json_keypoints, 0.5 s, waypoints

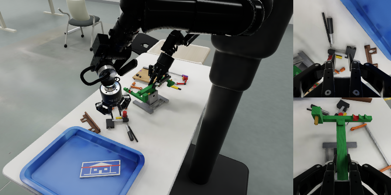R 343 51 108, 20 57 -80, 97 -25 6, 23. L 356 330 118, 13 -22 -97, 64 77 -9, 31. Camera -76 807 677, 41 -69 -60, -86 -52 1
{"right": {"points": [319.2, -16.9, 204.3, 321.8, 56.8, 107.2, 363.6, 45.8, 109.7]}, "left": {"points": [340.5, 356.2, 233.8, 372.2, 349.2, 115.5, 339.7, 310.0, 120.2]}}

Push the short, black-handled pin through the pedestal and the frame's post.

{"right": {"points": [319.1, -17.0, 203.4, 333.0, 53.8, 107.0, 352.3, 48.8, 108.2]}, "left": {"points": [301.0, 352.4, 196.1, 322.9, 361.1, 75.6, 290.3, 320.9, 77.9]}}
